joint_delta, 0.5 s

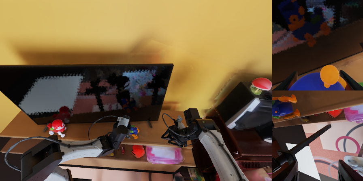R joints 4 72 65 -73 -35 23, 216 -198 199, 10 58 -81, -23 -78 -59, 49. L joints -53 92 43 19 -38 -14, 333 46 141, 91 -16 -39, -22 -97 -9, 51. Camera -57 -34 836, 70 3 -71, 6 -100 2

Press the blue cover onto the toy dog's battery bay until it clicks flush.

R500500500500501500501 L501555466547412504463
